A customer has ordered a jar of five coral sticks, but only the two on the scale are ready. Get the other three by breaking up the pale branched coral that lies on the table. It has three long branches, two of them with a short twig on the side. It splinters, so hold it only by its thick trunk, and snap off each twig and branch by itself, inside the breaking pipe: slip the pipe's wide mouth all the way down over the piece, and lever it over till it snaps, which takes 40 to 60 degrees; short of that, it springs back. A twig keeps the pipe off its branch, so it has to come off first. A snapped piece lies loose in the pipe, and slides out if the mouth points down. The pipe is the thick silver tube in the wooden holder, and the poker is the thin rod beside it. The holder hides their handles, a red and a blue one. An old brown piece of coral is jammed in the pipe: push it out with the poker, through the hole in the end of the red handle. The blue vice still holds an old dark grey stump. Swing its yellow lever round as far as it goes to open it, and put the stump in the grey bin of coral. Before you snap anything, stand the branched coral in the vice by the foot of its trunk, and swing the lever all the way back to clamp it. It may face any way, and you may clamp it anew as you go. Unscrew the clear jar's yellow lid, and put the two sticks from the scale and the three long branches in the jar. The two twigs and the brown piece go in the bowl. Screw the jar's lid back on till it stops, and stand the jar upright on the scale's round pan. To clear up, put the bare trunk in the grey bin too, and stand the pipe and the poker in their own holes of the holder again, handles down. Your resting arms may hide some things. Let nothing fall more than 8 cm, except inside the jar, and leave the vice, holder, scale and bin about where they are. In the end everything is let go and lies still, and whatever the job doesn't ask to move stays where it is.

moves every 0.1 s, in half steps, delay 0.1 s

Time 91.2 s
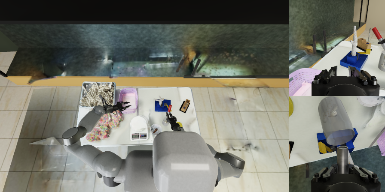C565 R550828359480551584404472494025e633751246 L465813376584538539543500410031e389727280

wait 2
R493478512498498496490
R486456525497496492490
R460436531518492477490
R440438526536488464490
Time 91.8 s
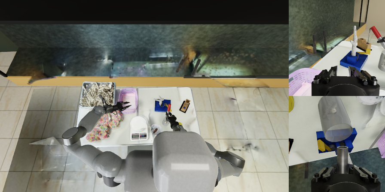C565 R549824362482552584403479492025e632752248 L465813376584538539543500410031e389727280

R408458502537482462490
R408464500535482460490
R408466504533482458490e450534553
R405468506533480456490e451526567
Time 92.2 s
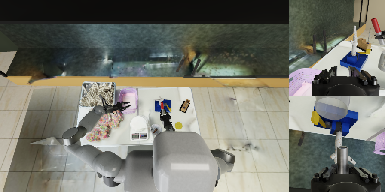C565 R535814364485533593403513479025e624759254 L465813376584538539543500410031e389727280

R404472520533478454490
R408478532531478454490
R414484558529480454490e445496607
R419488579527482452490e441480628
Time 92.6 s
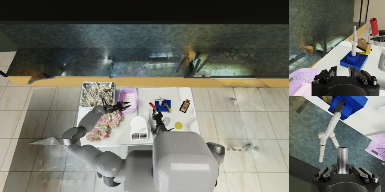C565 R517810369479518596418550473025e614763267 L465813376584538539543500410031e389727280

R431488604525482454490
R440490610523486459490
R464498588514492471490e448466591
R474498562509496483490e461460580
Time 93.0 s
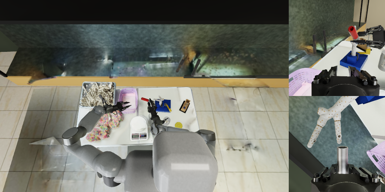C565 R507810386474512596438574474025e604760285 L465813376584538539543500410031e389727280

R484490533507496492490
R491492511
R496498500
R496500498
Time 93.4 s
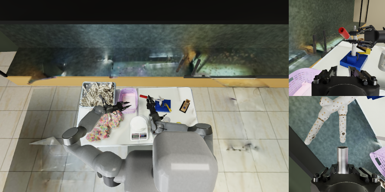C565 R504810394473510596444580476025e599755295 L465813376584538539543500410031e389727280

R496500498
hold
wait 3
R512508501502498498490
R522514501
